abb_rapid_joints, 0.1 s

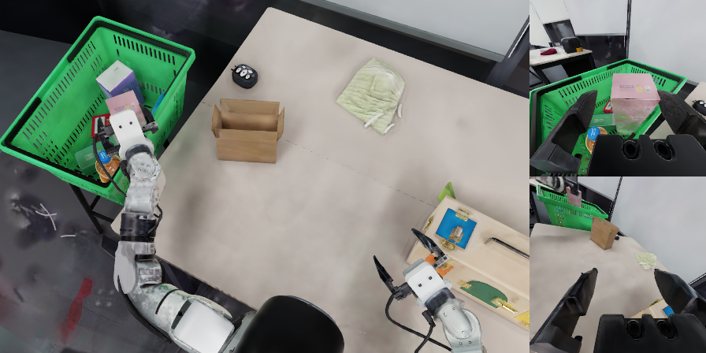R joints -23 -71 28 -20 48 -2 25, 303 -74 189, 52 83 -19, 82 -44 37, 78. L joints -7 61 28 14 -52 27 32, 283 526 204, 56 82 -15, 82 -57 -2, 79. Camera -68 -10 1060, 39 22 -89, 50 -87 0
T_ROB_R: MoveAbsJ [-23.2,-71.2,28.5,-20.2,48.2,-1.8,25.2], vmax, fine, tool0;
T_ROB_R: g_MoveTo 78.4;
T_ROB_L: MoveAbsJ [-7.0,60.9,28.4,14.3,-52.4,26.6,32.1], vmax, fine, tool0;
T_ROB_L: g_MoveTo 78.5;

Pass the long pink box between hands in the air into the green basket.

T_ROB_R: g_MoveTo 79.0;
T_ROB_L: MoveAbsJ [1.4,61.2,39.5,-5.7,-63.1,39.2,44.2], vmax, fine, tool0;
T_ROB_L: g_MoveTo 78.7;
